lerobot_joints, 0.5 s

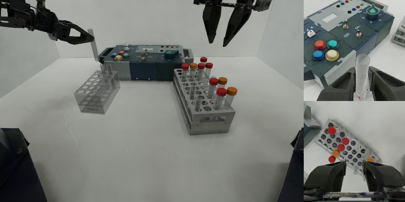R joints 29 -5 29 -2 65 77, 275 -149 204, 2 2 -100, -73 -68 -3, 29. L joints 12 3 49 87 -55 -42, 369 204 191, 54 -72 -43, -80 -60 0, 14. Camera -117 8 313, 80 2 -60, 1 -100 -2
{"right_j1.pos": 28.7, "right_j2.pos": -5.3, "right_j3.pos": 29.1, "right_j4.pos": -2.1, "right_j5.pos": 64.8, "right_j6.pos": 77.0, "right_grip.pos": 44, "left_j1.pos": 11.8, "left_j2.pos": 3.3, "left_j3.pos": 49.0, "left_j4.pos": 87.0, "left_j5.pos": -54.8, "left_j6.pos": -41.8, "left_grip.pos": 21}

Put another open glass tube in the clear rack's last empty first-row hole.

{"right_j1.pos": 27.0, "right_j2.pos": -1.9, "right_j3.pos": 33.9, "right_j4.pos": -2.4, "right_j5.pos": 58.6, "right_j6.pos": 75.0, "right_grip.pos": 44, "left_j1.pos": 12.5, "left_j2.pos": 7.9, "left_j3.pos": 48.6, "left_j4.pos": 84.9, "left_j5.pos": -55.8, "left_j6.pos": -36.7, "left_grip.pos": 0}
